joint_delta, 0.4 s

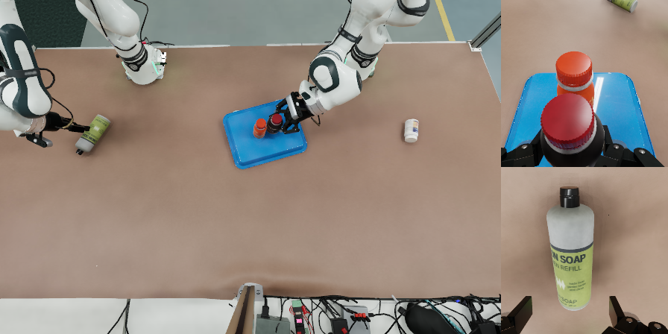R joints -31 9 2 -133 -1 116 -4, 343 -712 109, -38 18 -90, -41 -91 -1, 87. L joints -13 8 -31 -142 -102 153 121, 357 108 132, 5 -74 -68, -94 -26 22, 61. Camera 864 33 1038, -33 -2 -94, 0 100 -2

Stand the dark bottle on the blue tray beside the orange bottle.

R502522501517495507510499 L495495493497490524497460
